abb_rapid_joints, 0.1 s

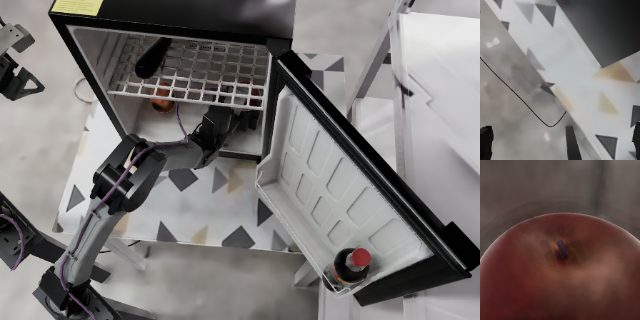R joints 1 147 95 39 -11 -2, 672 -104 82, 95 21 -22, 21 -98 -1, 89. L joints 13 75 91 -79 6 12, 277 196 316, 47 1 -88, 0 -100 -1, 90. Camera 184 -496 960, 34 28 -90, 64 -77 0
T_ROB_R: MoveAbsJ [0.9,147.0,95.1,39.2,-11.0,-2.0], vmax, fine, tool0;
T_ROB_R: g_MoveTo 89.1;
T_ROB_L: MoveAbsJ [13.2,74.7,91.4,-78.8,5.6,12.1], vmax, fine, tool0;
T_ROB_L: g_MoveTo 89.6;

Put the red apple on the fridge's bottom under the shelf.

T_ROB_R: MoveAbsJ [0.5,144.8,91.3,41.1,-11.6,-2.1], vmax, fine, tool0;
T_ROB_R: g_MoveTo 89.6;
T_ROB_L: MoveAbsJ [11.5,73.9,90.1,-77.5,4.2,9.8], vmax, fine, tool0;
